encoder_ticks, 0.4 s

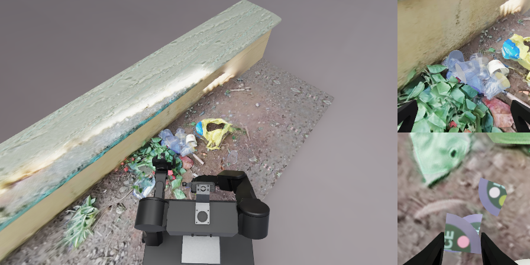R joints -41 4 106 -50 -39 17 33, 315 48 49, 1 25 -97, 100 1 1, 38. L joints -5 -6 1 105 4 0 -33, 439 238 325, 92 1 -38, 0 -100 -4, 99. Camera -165 29 1596, 53 0 -85, 3 -100 2
1578,2088,3250,1474,1600,2238,2418,38,1995,1980,2055,3243,2092,2051,1674,99

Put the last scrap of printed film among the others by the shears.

1613,2034,3262,1559,1608,2241,2391,54,1995,1980,2055,3243,2092,2051,1674,99
